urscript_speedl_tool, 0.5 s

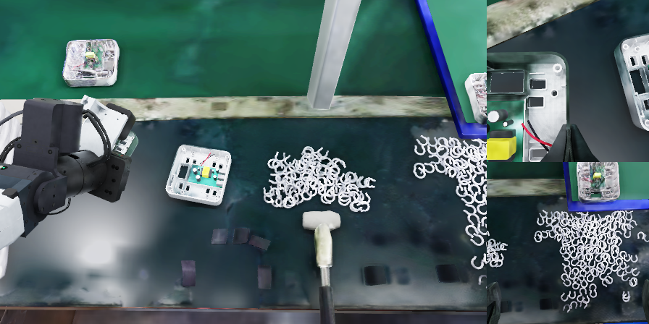R 371 405 250, 2 88 47, 100 -1 -2, 98. L -213 636 302, 21 82 52, 92 0 -39, 2. Camera 712, -2 90 43, 100 2 0

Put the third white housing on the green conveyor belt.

speedl(in_tool([0.000, 0.000, 0.000, 0.00, 0.00, 0.00]), a=5) # right
rq_move(0) # right
speedl(in_tool([0.203, -0.025, 0.140, 0.19, -0.02, -0.28]), a=5) # left
rq_move(255) # left
